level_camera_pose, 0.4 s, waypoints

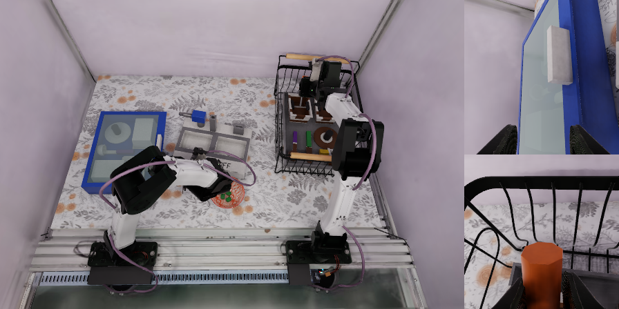R 305 774 756, -17 60 78, 98 14 10, 21. L -171 814 435, -68 26 69, 37 93 1, 35. Camera 937, 3 87 50, 100 -4 0
R576694439483560578598514510021 L457704359432526569537593501035

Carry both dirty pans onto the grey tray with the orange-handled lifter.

R578700442486567573599513506010 L457704359432527568537593500034
